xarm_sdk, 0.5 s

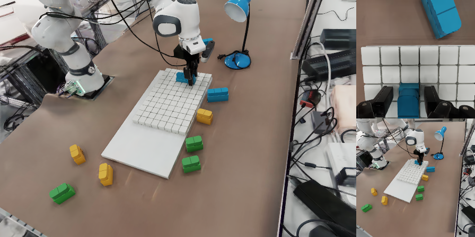R 545 128 59, 0 0 -100, 0 -100 0, 46. Camera 857 -626 722, -33 57 -75, 92 37 -12
arm.set_servo_cartesian([545.4, 127.8, 59.2, 179.9, 0.1, -0.2])
arm.set_gripper_position(611)

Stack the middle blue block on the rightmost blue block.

arm.set_servo_cartesian([558.8, 122.3, 125.4, 180.0, 0.0, 2.0])
arm.set_gripper_position(832)
